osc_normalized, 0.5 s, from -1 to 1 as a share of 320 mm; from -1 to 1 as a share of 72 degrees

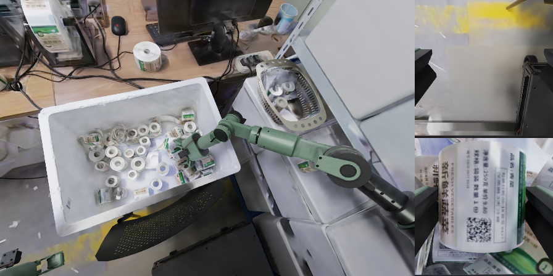R 623 -1 76, 15 33 -93, 95 21 23, 62. L 404 454 251, -3 0 -100, -1 -100 0, 75. Camera 424 89 880, 27 -28 -92, -35 -92 17

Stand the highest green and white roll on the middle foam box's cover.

[-0.027, -0.075, 0.290, -0.058, 0.019, -0.034, -0.28, 0.000, 0.000, 0.000, 0.000, 0.000, 0.000, -1.00]
